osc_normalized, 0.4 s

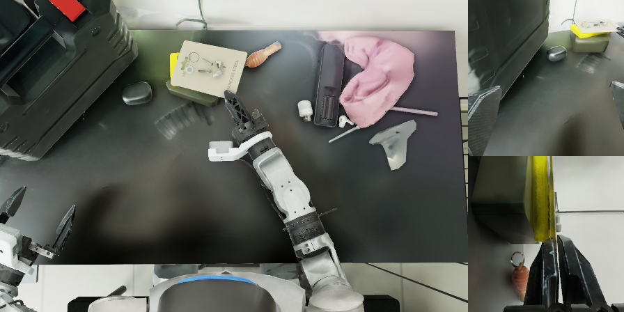R 361 -1 63, 85 52 -7, 7 1 100, 1. L 161 290 153, 90 -35 -28, -35 -94 4, 82. Camera 148 -3 881, 12 -1 -99, 0 -100 1

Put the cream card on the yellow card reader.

[0.002, 0.002, -0.001, 0.000, 0.000, 0.000, 0.99, 0.000, 0.000, 0.000, 0.000, 0.000, 0.000, -1.00]
